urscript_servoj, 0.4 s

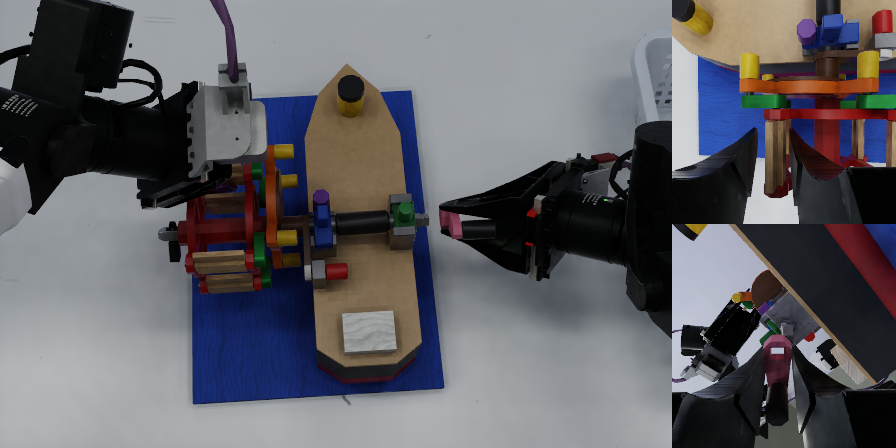R joints 7 89 37 11 -53 91, 307 -111 125, 36 84 -40, -66 -7 -75, 21. L joints -18 92 71 -37 41 59, 336 102 152, 18 -75 -63, -98 -8 -18, 24. Camera 4 4 860, 37 0 -93, 2 -100 1
servoj([0.1188, 1.5581, 0.6503, 0.1966, -0.9211, 1.5914]) # right
rq_move(190) # right
servoj([-0.3171, 1.6041, 1.2408, -0.6426, 0.7133, 1.0361]) # left
rq_move(182) # left

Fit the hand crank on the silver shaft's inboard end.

servoj([0.0997, 1.6128, 0.6298, 0.3051, -0.9729, 1.5977]) # right
rq_move(255) # right
rq_move(183) # left
